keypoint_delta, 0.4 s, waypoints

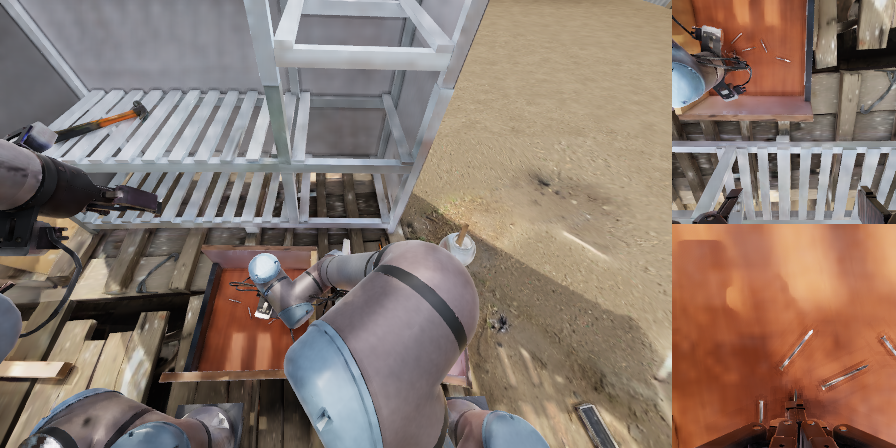R -193 849 273, -7 100 4, -98 -7 20, 1. L -371 344 283, -1 88 47, -100 0 -2, 87. Camera 897, 1 81 59, 100 -1 0

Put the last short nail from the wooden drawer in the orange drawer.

R501501499514502497484500503 L500500500495500500504500500
